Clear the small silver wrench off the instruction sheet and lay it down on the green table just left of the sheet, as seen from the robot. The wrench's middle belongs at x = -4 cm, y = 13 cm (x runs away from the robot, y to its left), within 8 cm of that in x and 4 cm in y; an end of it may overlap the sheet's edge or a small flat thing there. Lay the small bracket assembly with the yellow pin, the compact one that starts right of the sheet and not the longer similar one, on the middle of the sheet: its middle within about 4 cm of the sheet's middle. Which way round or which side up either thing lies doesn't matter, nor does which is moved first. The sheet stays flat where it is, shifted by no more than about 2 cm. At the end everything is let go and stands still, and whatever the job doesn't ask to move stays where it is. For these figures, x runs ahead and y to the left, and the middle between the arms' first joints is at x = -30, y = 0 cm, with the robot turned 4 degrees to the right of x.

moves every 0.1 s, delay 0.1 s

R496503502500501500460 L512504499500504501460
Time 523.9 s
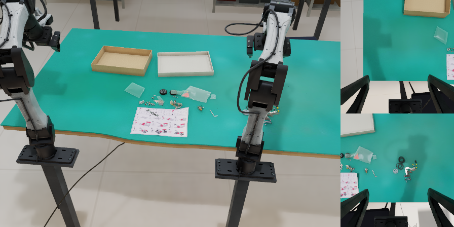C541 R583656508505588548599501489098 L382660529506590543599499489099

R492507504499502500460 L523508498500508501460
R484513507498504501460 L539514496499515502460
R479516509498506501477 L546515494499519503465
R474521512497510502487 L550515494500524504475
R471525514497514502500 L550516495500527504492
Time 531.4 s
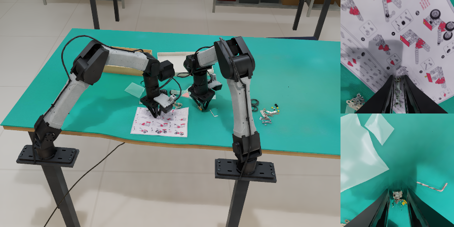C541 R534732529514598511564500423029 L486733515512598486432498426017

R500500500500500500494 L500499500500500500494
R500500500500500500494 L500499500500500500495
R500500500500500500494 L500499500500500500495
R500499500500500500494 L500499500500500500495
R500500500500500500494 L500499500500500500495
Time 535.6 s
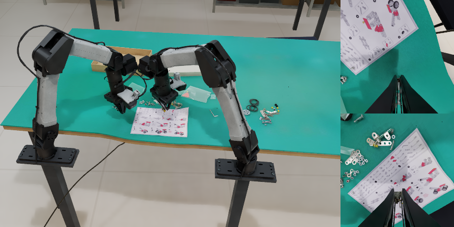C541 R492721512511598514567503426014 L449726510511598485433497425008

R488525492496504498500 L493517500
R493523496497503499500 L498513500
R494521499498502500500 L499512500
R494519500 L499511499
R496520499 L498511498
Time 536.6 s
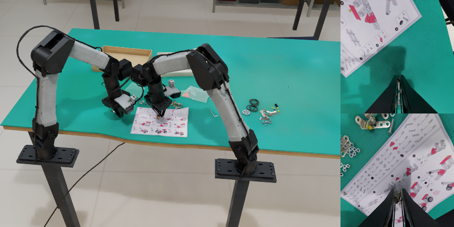C541 R489727510512598514564503423014 L449730511514598488432501427008

R500517496497500498500 L495510495497500503500
R501517496497500498525 L495510495497499503519
R501516496496500498525 L496509495498500503519
R502516496496500498515 L496507496498500502512
R502514496497500498500 L498504498
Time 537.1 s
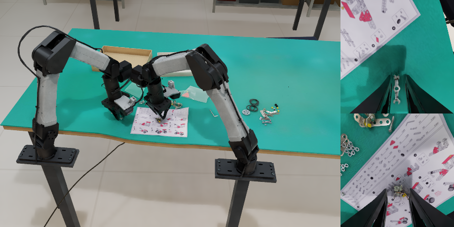C541 R489729510513598513564501424038 L448732510512598486432499427026

R501508497
R499502499
hold
hold
hold
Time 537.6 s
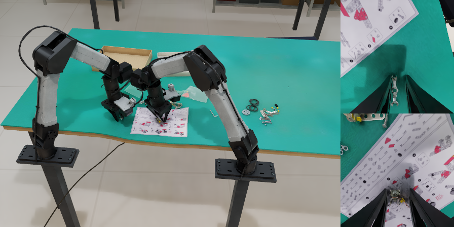C541 R489731509514598511564499424038 L447733509512598486432498427026

hold
R500487500 L500487500
R501475499 L499475499
R504461496500500501512 L495461496500500500524
R508450493500500501512 L493450494501500499524
R512448489501500501507 L489450490502500499513
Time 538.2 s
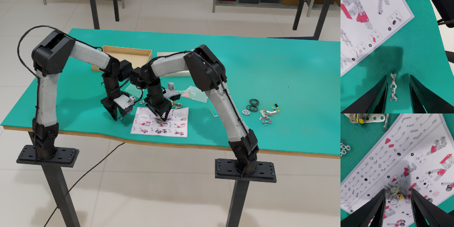C541 R490727508515598509564497424049 L447727509512598486432497427049

R514447488 L486456488
R513457489 L485469487
R513468489 L486477489
R511479491 L490483493
R509486493 L493487496
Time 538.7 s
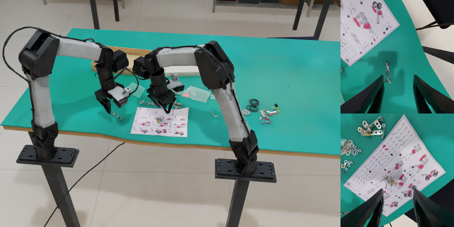C541 R493715506514599511564499424050 L443716505512598486432498427050

R507488494 L495490498
R505488495 L497491499
R505488496 L497491499
R505488496 L498492500
R504489497 L499494500
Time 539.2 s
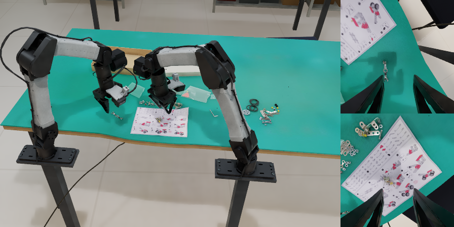C541 R494715505514598510564498424050 L442715505511598486432498427050

R503492498 L500498500
R502497499
L501499501
L501500501
hold
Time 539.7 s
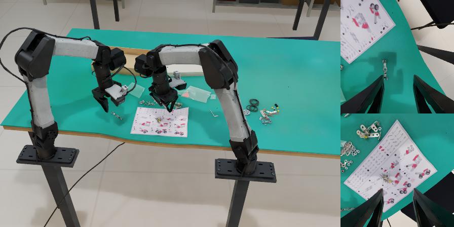C541 R494712504514599511564499424050 L442714504512598486432498427050

hold
hold
hold
hold
hold
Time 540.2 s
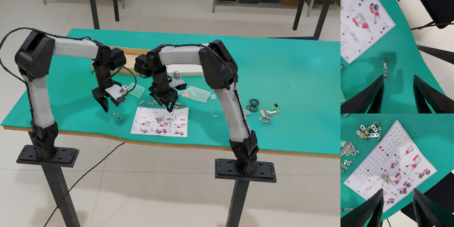C541 R494712504514599511564499424050 L442714504512598486432498427050

hold
hold
hold
hold
hold
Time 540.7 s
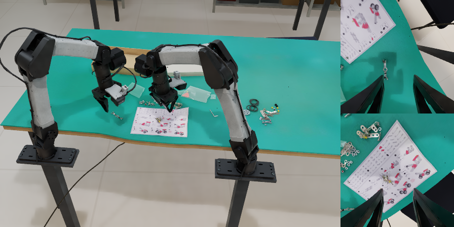C541 R495712504514598511564499424050 L442714504512598486432498427050

hold
hold
hold
hold
hold
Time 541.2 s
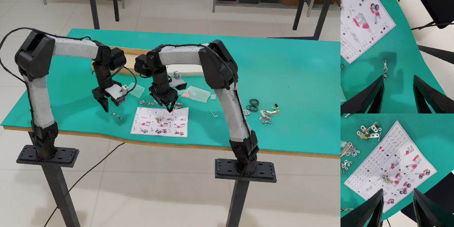C541 R495712504514598511564499424050 L442714505512598487432498427050

done
